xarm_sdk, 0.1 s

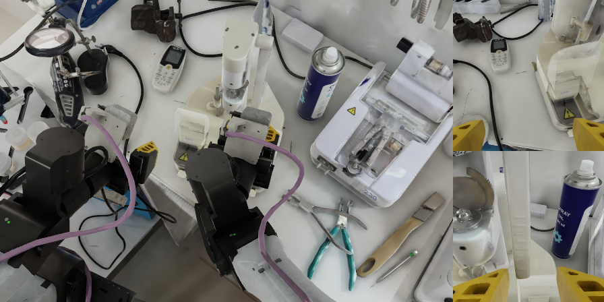R 348 37 176, 95 8 -29, 10 -99 3, 35. L 253 219 164, 85 -6 -52, -8 -100 -2, 66. Camera 46 -47 831, 35 15 -92, 41 -91 0
right.set_servo_cartesian([348.1, 37.4, 175.6, 173.4, -73.3, 11.9])
right.set_gripper_position(319)
left.set_servo_cartesian([253.1, 219.4, 163.9, -178.1, -58.9, -6.1])
left.set_gripper_position(595)

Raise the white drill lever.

right.set_servo_cartesian([357.2, 45.0, 184.8, 177.4, -74.5, 9.1])
right.set_gripper_position(322)
left.set_servo_cartesian([240.1, 212.3, 165.1, -179.4, -56.3, -12.9])
left.set_gripper_position(597)
